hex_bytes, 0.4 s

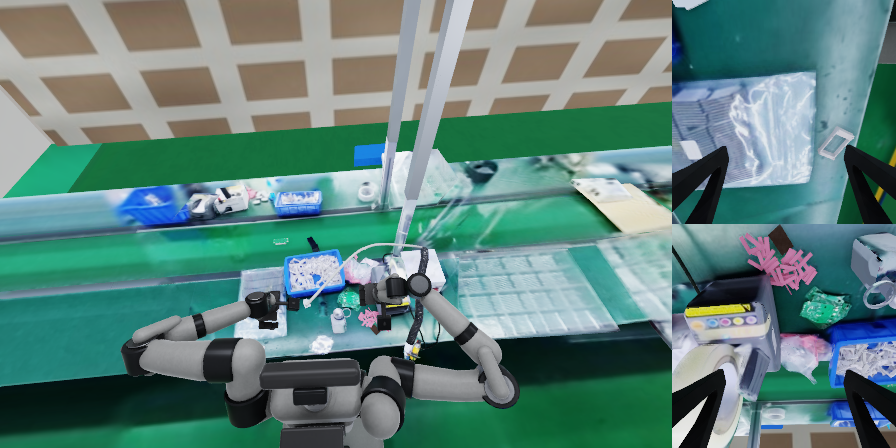R 119 926 424, -1 95 30, -100 0 -2, 89. L -265 1047 408, -2 100 -1, 7 -1 -100, 89. Camera 1160, -2 78 63, 100 3 0

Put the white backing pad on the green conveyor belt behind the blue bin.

73472176282574279801E8B87988468507939938EA
